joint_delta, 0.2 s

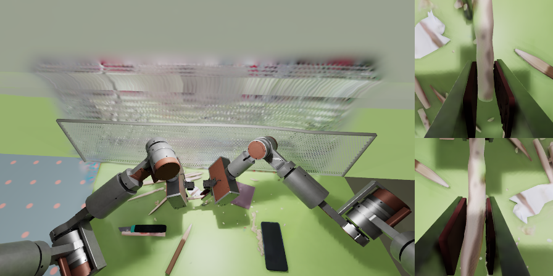R joints 145 -86 -138 -64 70 83 -58, 446 17 112, -9 57 -82, 99 17 1, 14. L joints -114 -97 145 -97 -21 108 18, 433 93 118, 2 -17 -99, -99 -16 1, 12. Torso joints 84. Base. Camera 61 -1 814, 71 1 -71, 1 -100 -1

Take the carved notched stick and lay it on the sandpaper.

R499501500500501500497486 L500500500500501500499515
